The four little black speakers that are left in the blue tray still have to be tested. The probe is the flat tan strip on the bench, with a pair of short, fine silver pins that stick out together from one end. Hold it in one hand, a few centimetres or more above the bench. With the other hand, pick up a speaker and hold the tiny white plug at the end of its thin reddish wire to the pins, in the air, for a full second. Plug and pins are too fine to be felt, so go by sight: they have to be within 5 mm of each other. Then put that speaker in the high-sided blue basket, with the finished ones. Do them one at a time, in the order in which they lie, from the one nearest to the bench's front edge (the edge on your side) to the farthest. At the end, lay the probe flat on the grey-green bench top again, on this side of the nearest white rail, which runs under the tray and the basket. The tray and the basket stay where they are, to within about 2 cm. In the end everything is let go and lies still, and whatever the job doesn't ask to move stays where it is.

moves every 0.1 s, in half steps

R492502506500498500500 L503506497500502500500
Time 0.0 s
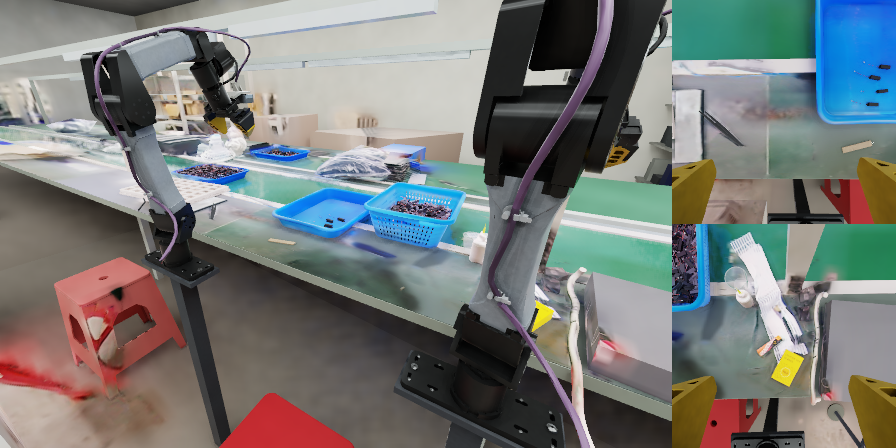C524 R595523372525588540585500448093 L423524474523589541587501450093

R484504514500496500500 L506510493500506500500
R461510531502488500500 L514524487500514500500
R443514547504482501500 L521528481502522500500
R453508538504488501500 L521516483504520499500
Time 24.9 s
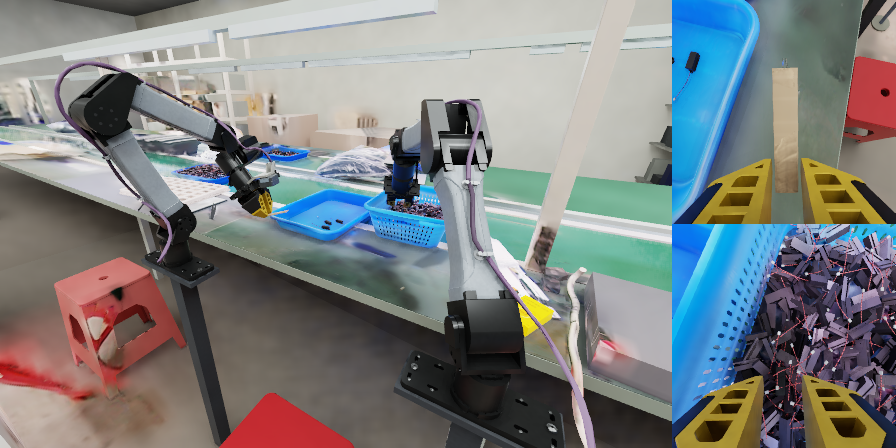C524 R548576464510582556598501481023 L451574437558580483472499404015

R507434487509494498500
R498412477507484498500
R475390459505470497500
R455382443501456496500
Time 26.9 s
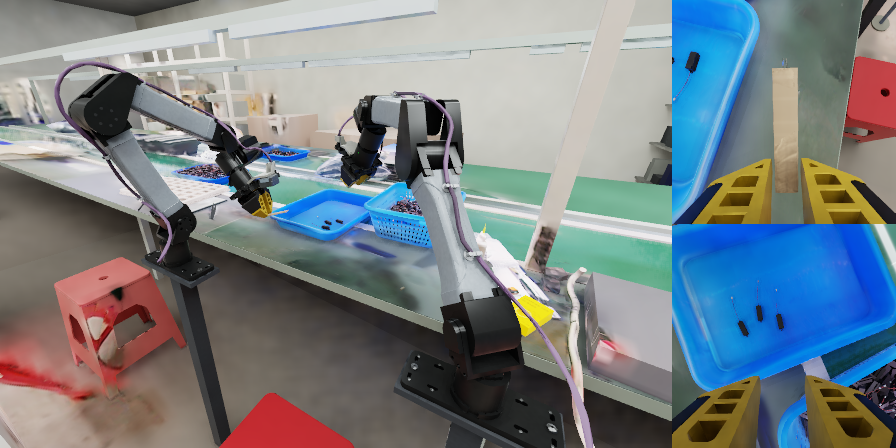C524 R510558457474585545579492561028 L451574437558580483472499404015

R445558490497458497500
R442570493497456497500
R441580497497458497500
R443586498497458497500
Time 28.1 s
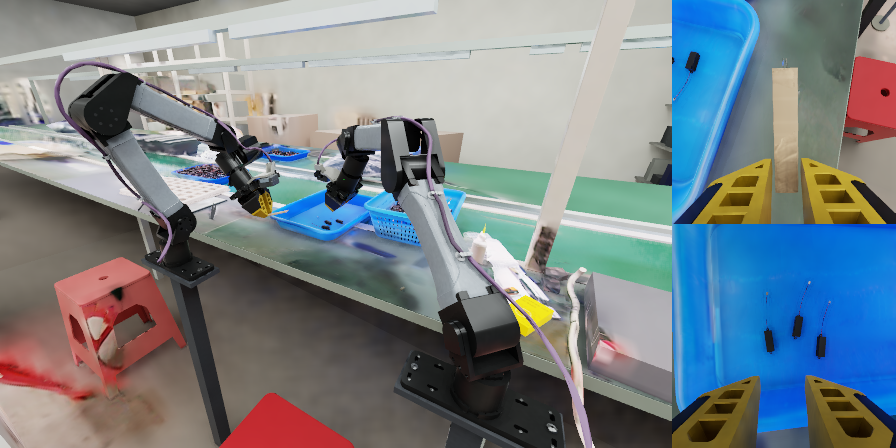C524 R497577457467587536558489581028 L451574437558580483472499404015

R477538494495490503500
R477532494497490503500
R475534494497490503500
R475536492497490503500
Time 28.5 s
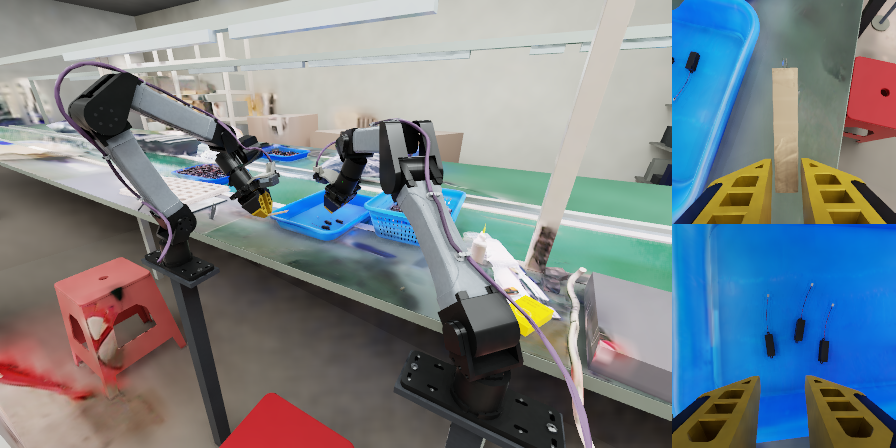C524 R496578458466587537557488581028 L451574437558580483472499404015

R478538488495492503500
R483536487493492502500
R484528490495492503500
R486524490495492503500
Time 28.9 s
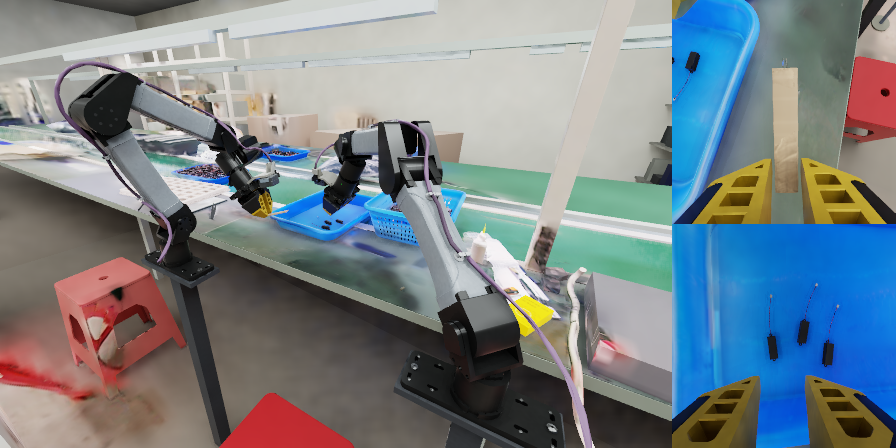C524 R495579457466587536557488581028 L451574437558580483472499404015

R486524490495492503500
R486526488493494502500
R490522489496494501500
R494512492
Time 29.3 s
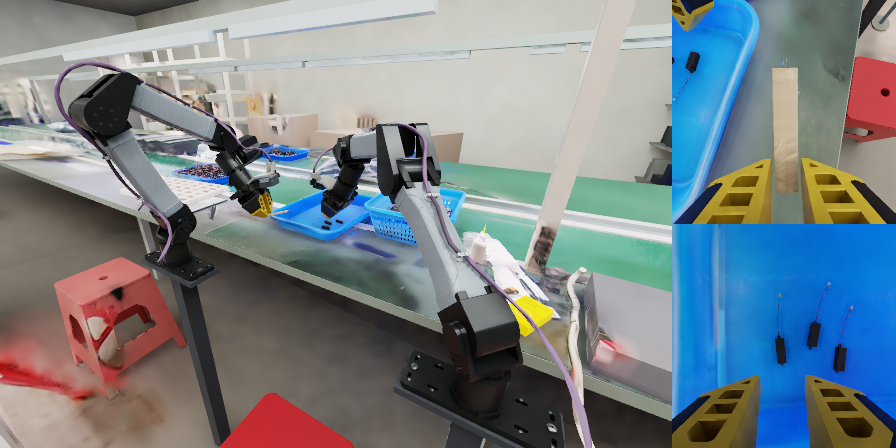C524 R494582456464587533555491583028 L451574437558580483472499404015

R499502498
R499492504
R501492504
R501492502
R501492502
R501492502
R501494502
R501494502
R501494502
R501494502
R499498506
R493504511
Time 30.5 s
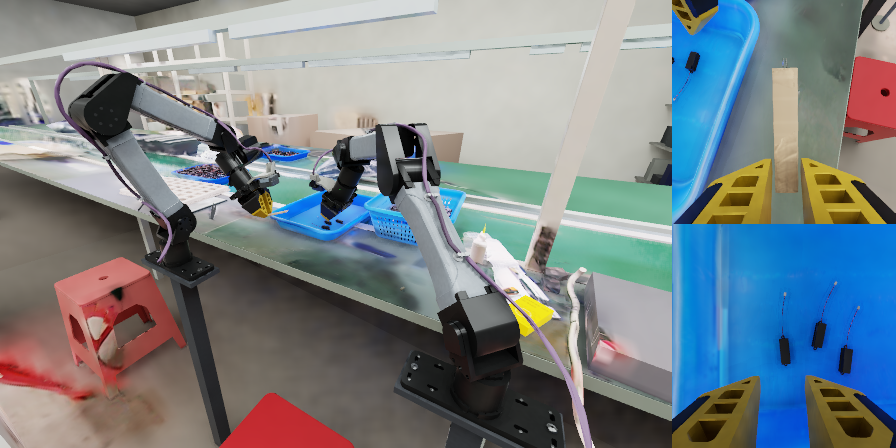C524 R493583456464587533554491584028 L451574437558580483472499404015

R489516518
R484528521
R484540514496502499500
R486534507
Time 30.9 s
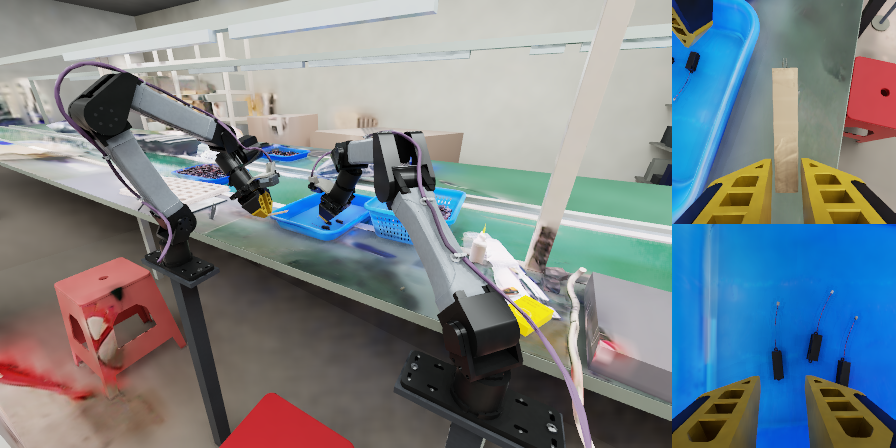C524 R491586459463586534553490584028 L451574437558580483472499404015

R491528504
R494520500
R495520503
R495524505
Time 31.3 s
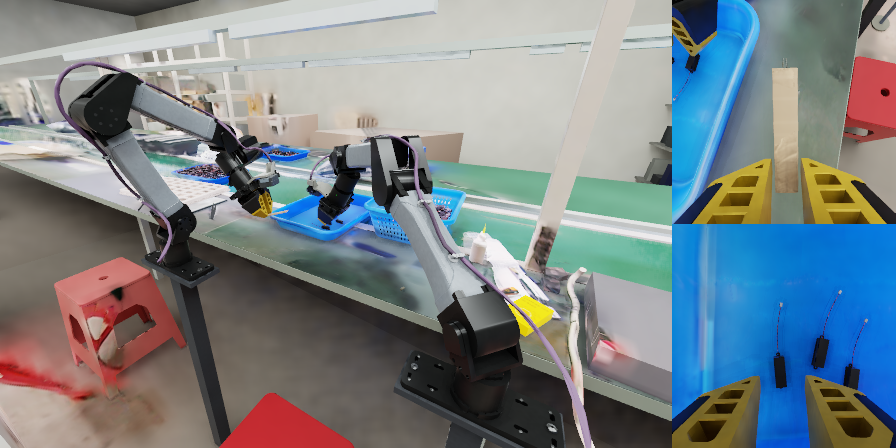C524 R491588459463587533553490584028 L451574437558580483472499404015

R495530505
R495528505
R495522505
R497518503
